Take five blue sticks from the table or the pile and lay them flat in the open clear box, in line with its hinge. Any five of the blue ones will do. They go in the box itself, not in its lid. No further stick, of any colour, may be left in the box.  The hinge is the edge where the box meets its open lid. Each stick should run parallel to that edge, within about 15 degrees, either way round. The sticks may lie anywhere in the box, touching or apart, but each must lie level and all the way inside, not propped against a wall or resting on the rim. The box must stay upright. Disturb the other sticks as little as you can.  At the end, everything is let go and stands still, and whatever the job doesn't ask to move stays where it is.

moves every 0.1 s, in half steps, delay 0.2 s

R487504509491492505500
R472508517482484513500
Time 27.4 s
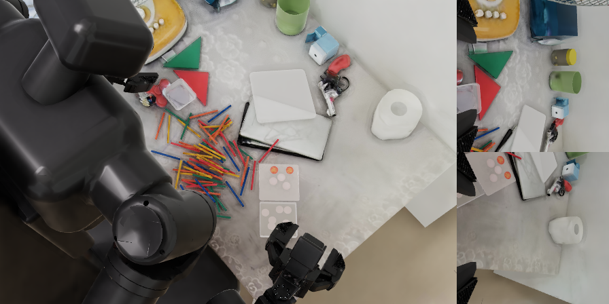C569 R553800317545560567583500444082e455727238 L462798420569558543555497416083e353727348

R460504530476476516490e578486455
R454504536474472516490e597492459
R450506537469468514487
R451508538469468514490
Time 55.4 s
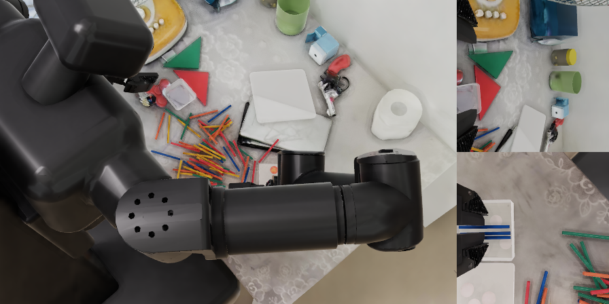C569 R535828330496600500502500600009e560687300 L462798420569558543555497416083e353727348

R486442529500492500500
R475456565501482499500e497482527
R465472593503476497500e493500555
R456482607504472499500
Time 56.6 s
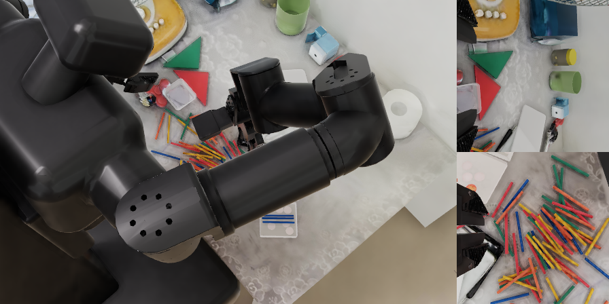C569 R518814373499600498461501592009e551684329 L462798420569558543555497416083e353727348

R468520599503476497500e459558544
R474518582503480497500e467564527
R472518568501486501500
R480512550501490501500
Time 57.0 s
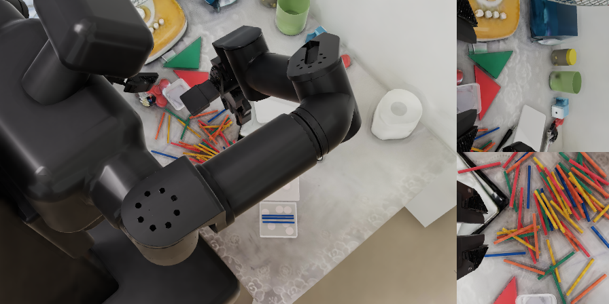C569 R509818395500600499443501582014e542694342 L462798420569558543555497416083e353727348

R491508535501492499500e486538502
R501504516e498532491
R496502504
hold
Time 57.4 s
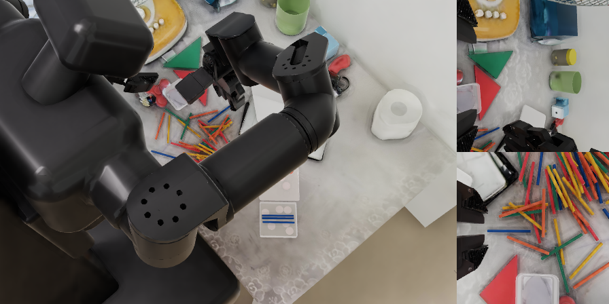C569 R505820404501600500436501577015e537701345 L462798420569558543555497416083e353727348

R504500502
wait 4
R500514500
R500528500
R499522499e498538486
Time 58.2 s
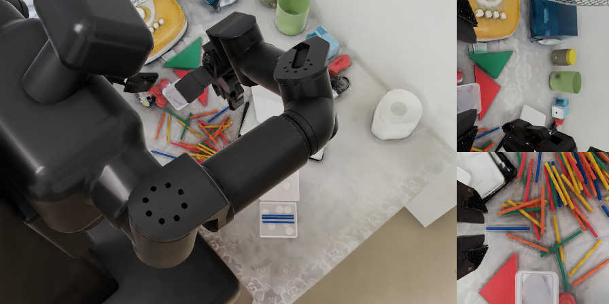C569 R505820404500600500437500577015e537703344 L462798420569558543555497416083e353727348

R499520496e501542480
R494522500
R493520501
R497516503
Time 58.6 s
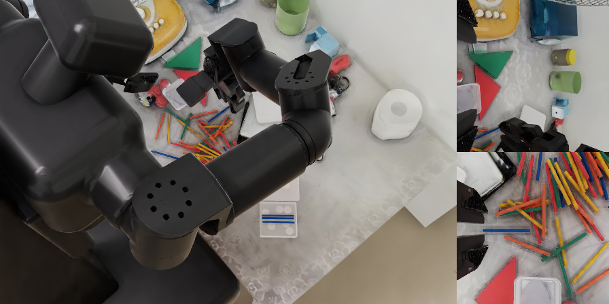C569 R506825404500600500437500577015e536709342 L462798420569558543555497416083e353727348

R497514500500502500500e496530487
R500516497e497536481
R495516497
R496512501
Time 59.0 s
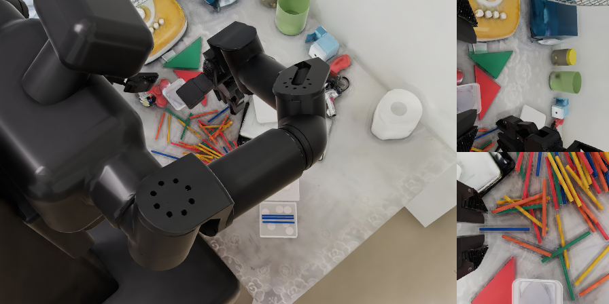C569 R506828404501600500437501578015e535713342 L462798420569558543555497416083e353727348

R499508501500500500486
R496504501500498500486e497510497
R497500500500498500491e499508496
hold
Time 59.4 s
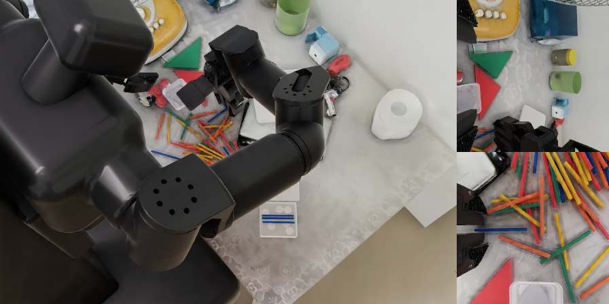C569 R506830404500600500437500578007e534716340 L462798420569558543555497416083e353727348

hold
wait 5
R499482501
R499464501
R507440493501504501498
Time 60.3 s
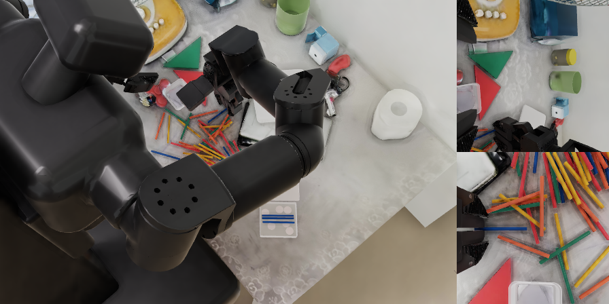C569 R505830404500600499437500578004e535717339 L462798420569558543555497416083e353727348

R514426480501508501498e548484452
R530444444501516499498e560496420
R533468417503524503498
R537484394500524503498
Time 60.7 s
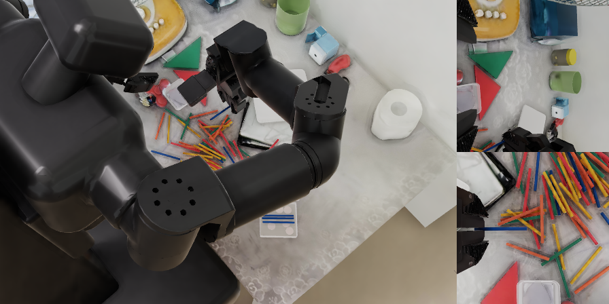C569 R508819400501600499441501581004e542713332 L462798420569558543555497416083e353727348

R541484399500524500498
R540490397500526500498
R541498393499526501498
R541502390499524501498e515498382
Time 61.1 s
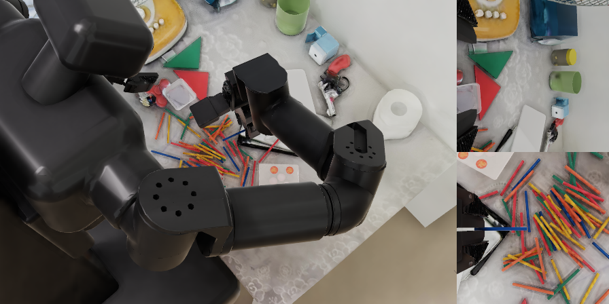C569 R518814380500600500457500590004e552712311 L462798420569558543555497416083e353727348

R544504393500526500498e505498380
R540508395500528503498
R541508399501526501498
R545516401500526500498
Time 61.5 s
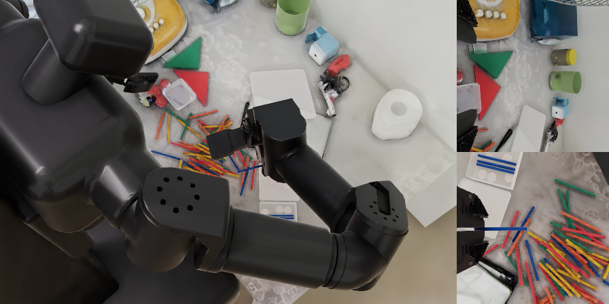C569 R527815360500600499473501596004e556711290 L462798420569558543555497416083e353727348

R543524398499524501498
R536524411499520501498
R530520425499518499498
R520514447499512499498
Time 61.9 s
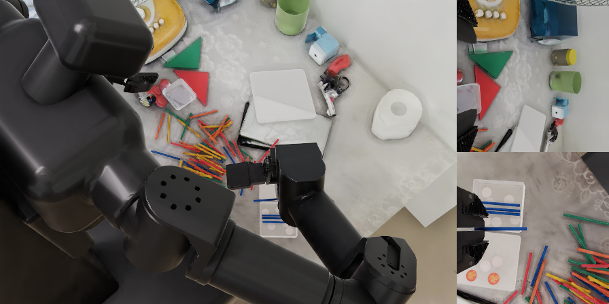C569 R536818341500600501492499600004e553706270 L462798420569558543555497416083e353727348

R513512461499508501498
R507506483
R505504490e493506490
R502502496e495506494
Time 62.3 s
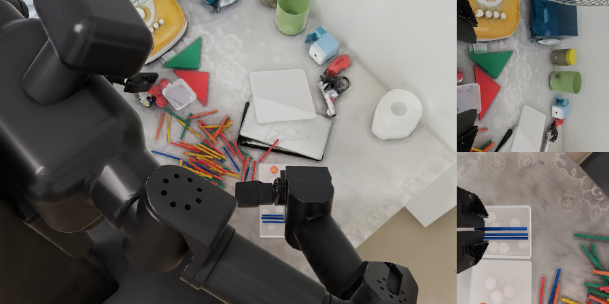C569 R541821329500600501501499600004e551704262 L462798420569558543555497416083e353727348

R503502497
R504500499
R504500499
R504500499
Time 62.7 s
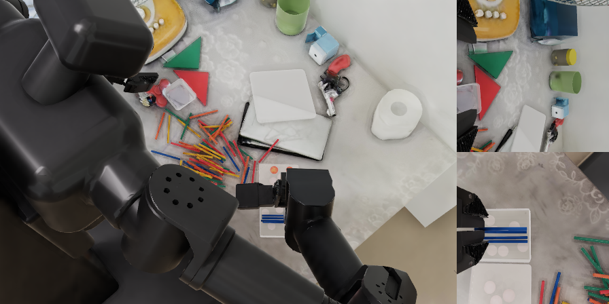C569 R540821328499600500501500600004e550704261 L462798420569558543555497416083e353727348

hold
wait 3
R500510500
R501520499
R499518499
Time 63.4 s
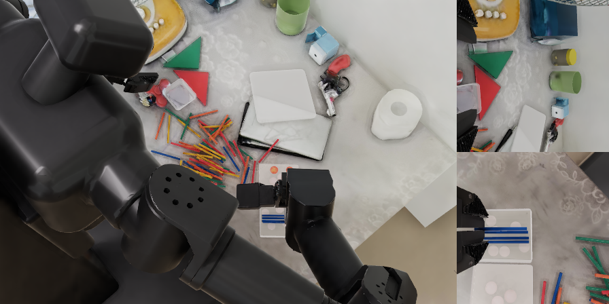C569 R541821328499600500502500600004e550704261 L462798420569558543555497416083e353727348

R495516497
R494516500
R495516497
R497516497
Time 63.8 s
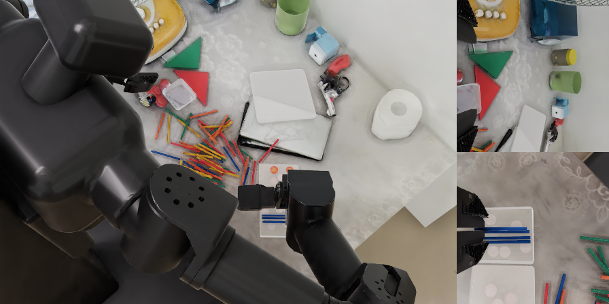C569 R542824328500600500502500600004e550706262 L462798420569558543555497416083e353727348

R496516498
R496516498
R495512497500500500514
R495506497500500500507
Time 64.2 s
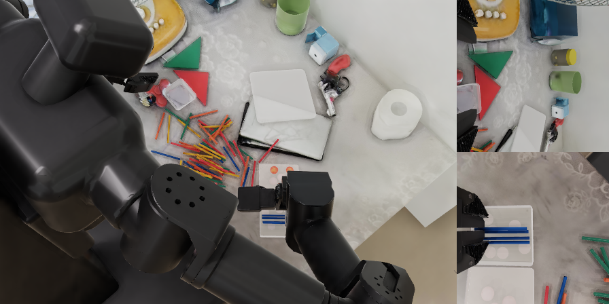C569 R542827328500600500502500600004e550707263 L462798420569558543555497416083e353727348

R493506495
R493506493
R493506493
R493506493
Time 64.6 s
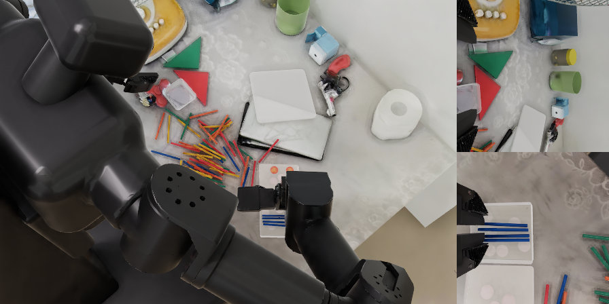C569 R542827329500600501502499600010e551707263 L462798420569558543555497416083e353727348

R493506493
R493506493
R493506493
R493506493
R493506493
R493506493
R493506493
R493506493
R493506493
R493506493
R493506493
R493506493
R493506493
R492488500498500507500
R490470507498500513500
R476450521501502513500
R458438535502504511500
R420454545501504507500
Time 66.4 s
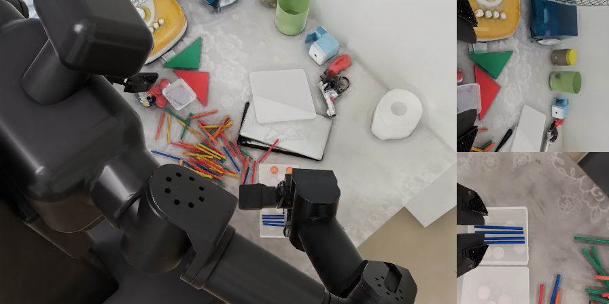C569 R540825328495600499502501600010e551706263 L462798420569558543555497416083e353727348

R402472555501508499500
R383480559503506500500
R382482554500508500500e491572562
R387488553500508500500e482584575
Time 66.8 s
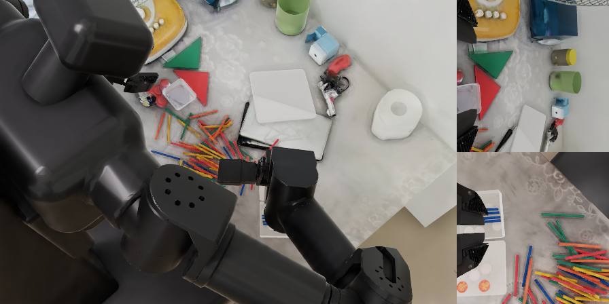C569 R526816339493600501509500600010e551710269 L462798420569558543555497416083e353727348

R381494559501508501500
R388498558500508500500
R387504553499508499500
R392510551497510497505
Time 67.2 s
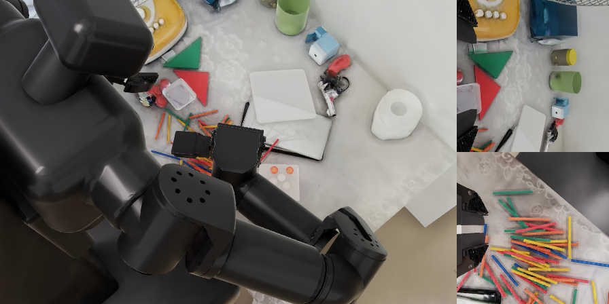C569 R508814349496600501515499599010e549723283 L462798420569558543555497416083e353727348

R394514549497508497505e423562609
R400520550499508499505e414556593
R401530546496510498500
R418526541497508497500
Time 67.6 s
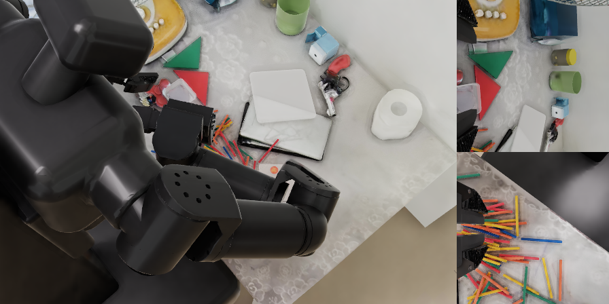C569 R486814362498600502522499598013e537737308 L462798420569558543555497416083e353727348

R431522537500506497500
R465514515e458516522 Le500500500
R475508509e470510511
R489508502e485502511 Le500500500
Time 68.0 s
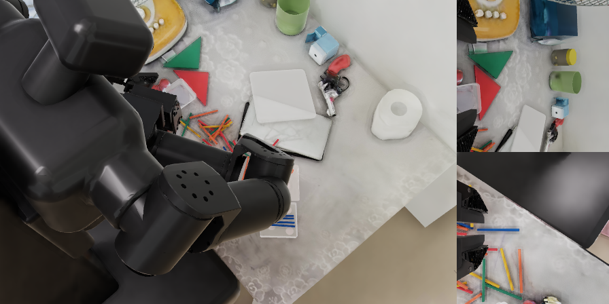C569 R468819371499600501528499596015e520744324 L462798420569558543555497416083e353727348

R490502501e494496514 Le500500500
R487502506499502499500
R485500508
R491500502
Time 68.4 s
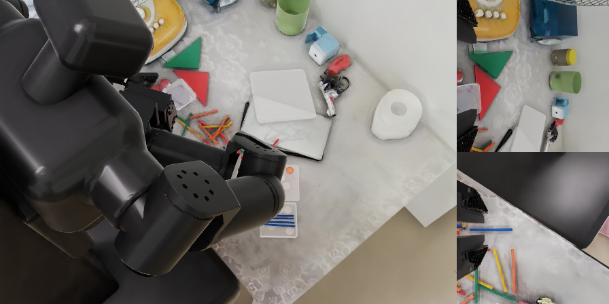C569 R466820372500600500529500596015e518744326 L462798420569558543555497416083e353727348

R499502496
R499502496
hold
hold
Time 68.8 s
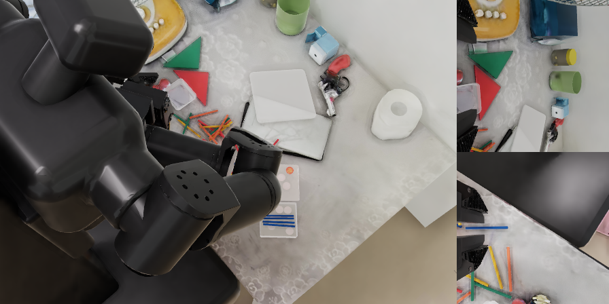C569 R464820373500600500529500596015e516744327 L462798420569558543555497416083e353727348

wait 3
R499514499
R499528499
R500520500
R500516500e485522471
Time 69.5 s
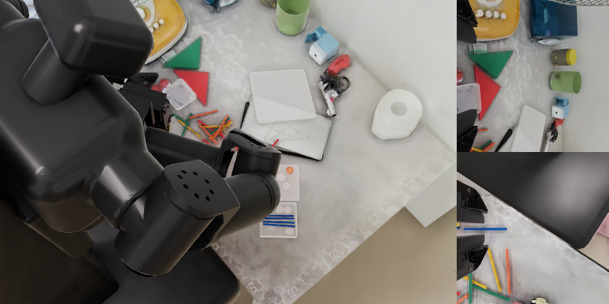C569 R464822373500600500529500596015e515745326 L462798420569558543555497416083e353727348

R500518503e482526465
R499524493
R499516501
R500512503
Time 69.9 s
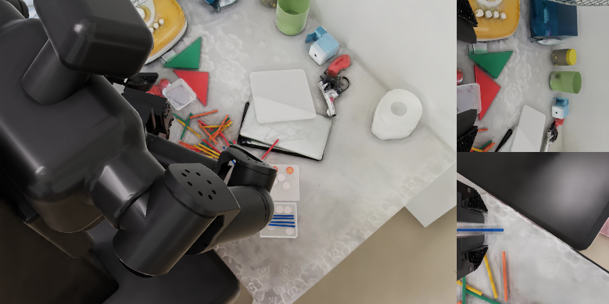C569 R464826372500600500529500596015e513749321 L462798420569558543555497416083e353727348

R500512500e484516474
R501514501e482518471
R500516497
R501508501500502500485
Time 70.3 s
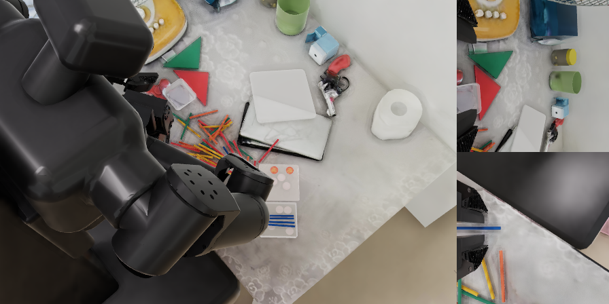C569 R464829373500600500529499596015e511751318 L462798420569558543555497416083e353727348

R501502504500500500485
R500500503500500500491
hold
hold
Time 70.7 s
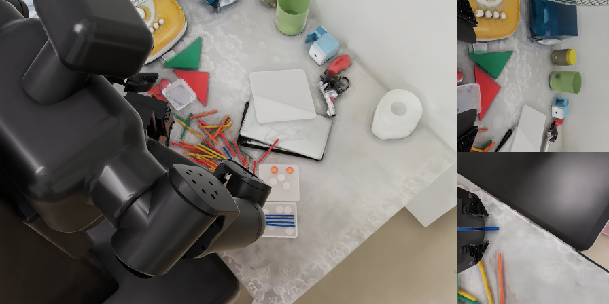C569 R464830373500600500529500596004e509752316 L462798420569558543555497416083e353727348

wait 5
R504484499501500504498
R510468496502500509498
R520446495505500512498
R526432493506498516498
R552442477505494509498e564482443
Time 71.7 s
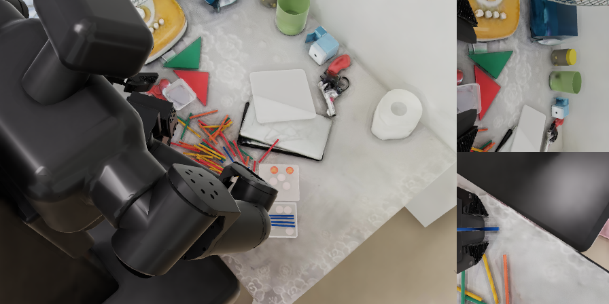C569 R465828371498600500529501596003e512752314 L462798420569558543555497416083e353727348

R577458466504492502498e569474433
R585472457500490500498
R590476460501490499498
R593482460502490496498
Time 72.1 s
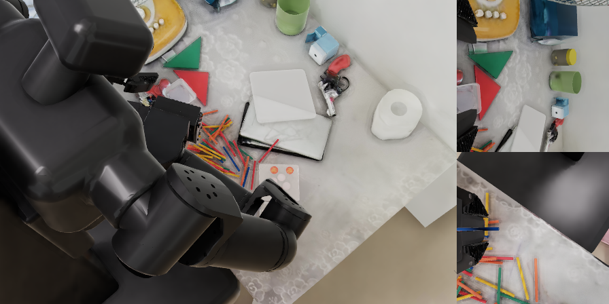C569 R478818364492600501525501597004e526747301 L462798420569558543555497416083e353727348

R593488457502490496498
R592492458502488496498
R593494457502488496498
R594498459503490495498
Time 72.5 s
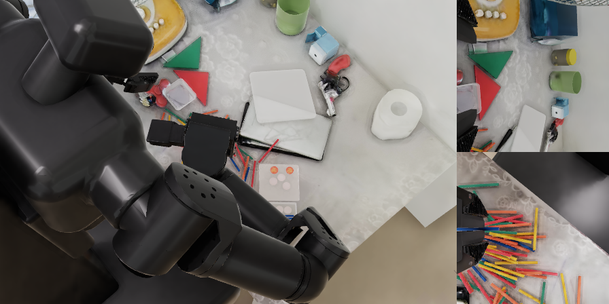C569 R497816354494600500517501599004e538737286 L462798420569558543555497416083e353727348

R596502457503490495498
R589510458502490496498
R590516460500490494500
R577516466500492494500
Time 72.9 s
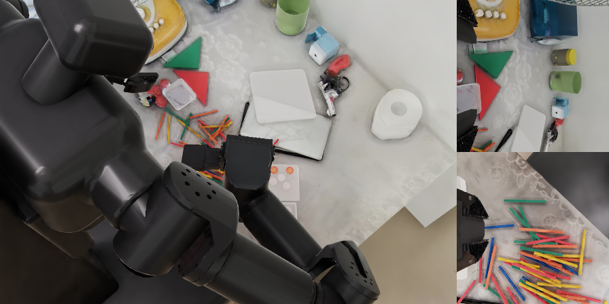C569 R515817344496600500509500600000e545725271 L462798420569558543555497416083e353727348

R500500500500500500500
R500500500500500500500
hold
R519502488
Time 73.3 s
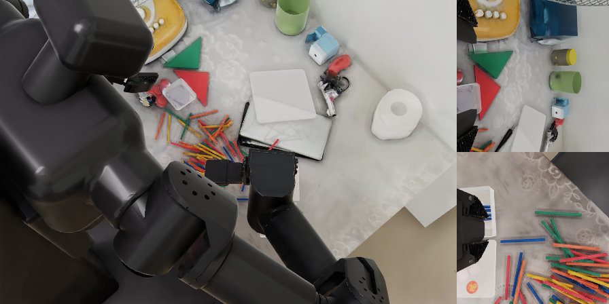C569 R524819339498600500505500600000e546719265 L462798420569558543555497416083e353727348

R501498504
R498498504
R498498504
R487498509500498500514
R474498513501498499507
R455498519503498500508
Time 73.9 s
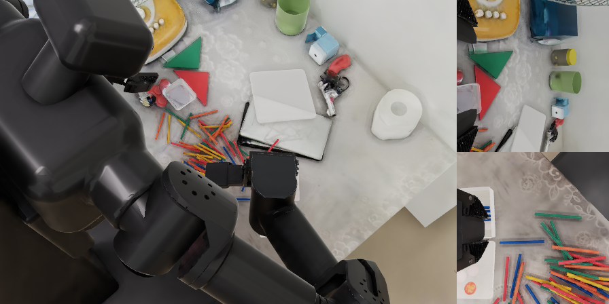C569 R525820338499600500505501600001e546719265 L462798420569558543555497416083e353727348

R441502518
R441502518500496500507
R445502517500496500506
R457500512499498501506
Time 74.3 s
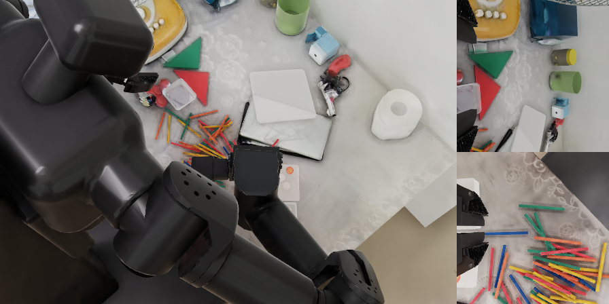C569 R517820342500600501504499600009e545723269 L462798420569558543555497416083e353727348

R468500507
R484500503
R492500500
hold
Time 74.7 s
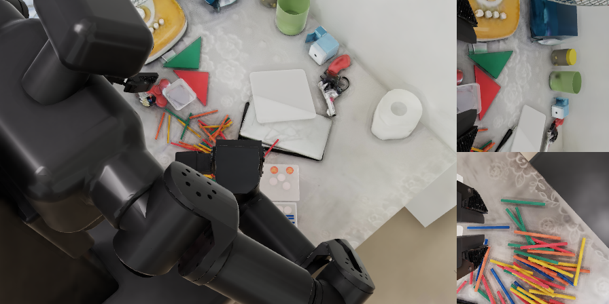C569 R510820344500600500502500600015e544728273 L462798420569558543555497416083e353727348

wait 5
R496516498
R495528497
R497522494
R502520496
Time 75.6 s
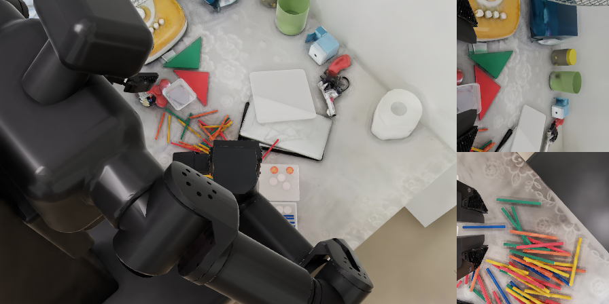C569 R509821344500600501502499600015e543729274 L462798420569558543555497416083e353727348

R500522500
R500524497
R500520497
R500518497
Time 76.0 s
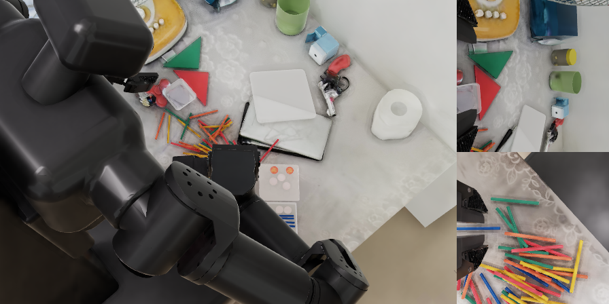C569 R509825344500600500502500600015e542730274 L462798420569558543555497416083e353727348

R500510497
R501510499
R501514499
R501516499
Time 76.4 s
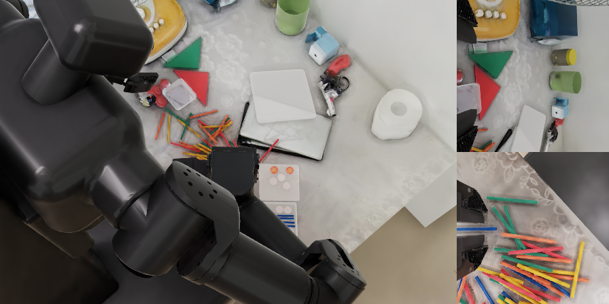C569 R508828344500600500502500600015e541731275 L462798420569558543555497416083e353727348

R500510497
R501504499500498500485
R501502499500498500485
R503502497500500500491
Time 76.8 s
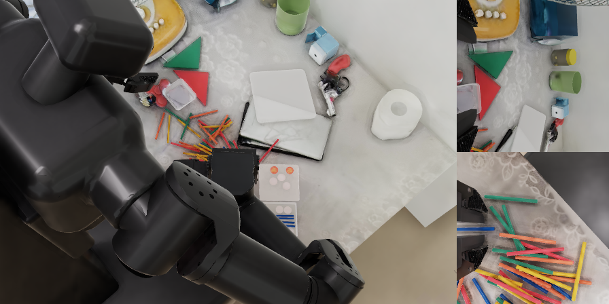C569 R508830344500600500502500600012e541732275 L462798420569558543555497416083e353727348

R504502499
R504502499
R504502499
R504502499
R504502499
R504502499
R504502499
R504502499
R504502499
R504502499
R504502499
R504502499
R504502499
R504502499
R504502499
R504502499
R504484499
R504466499
R513444499
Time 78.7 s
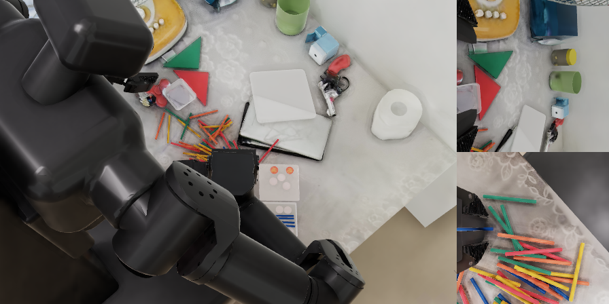C569 R508830344499600501501499600004e541732275 L462798420569558543555497416083e353727348

R524432500
R559460488
R582490478
R589504474
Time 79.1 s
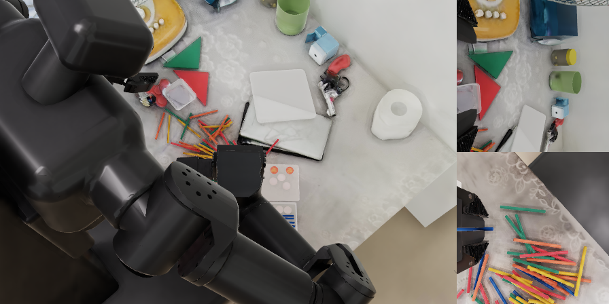C569 R512821341499600500501500600004e544726270 L462798420569558543555497416083e353727348

R579504480
R553502487
R540502491e497490484
R518500500e495500491
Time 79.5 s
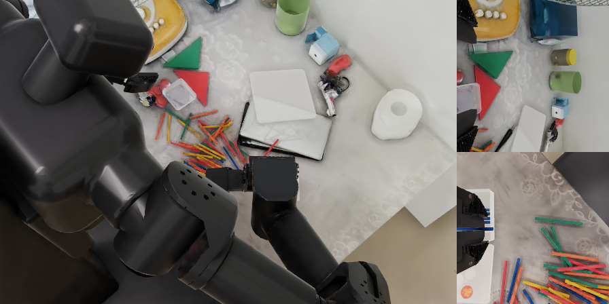C569 R527821336499600500501500600004e546717263 L462798420569558543555497416083e353727348

R508500500
hold
hold
hold
